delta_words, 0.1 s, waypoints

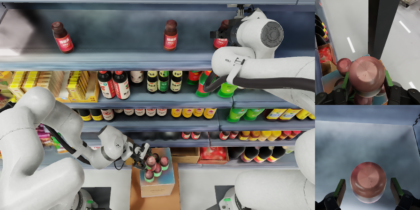R 289 624 739, -10 64 76, 99 0 14, 80. L -15 1219 364, 71 64 -28, -36 -1 -93, 57. Camera 1025, 1 85 52, 100 -2 0

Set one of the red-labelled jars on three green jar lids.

R right 1 up 1 near 3 tipaway 0 open 1 L right 0 tipaway 0 close 16
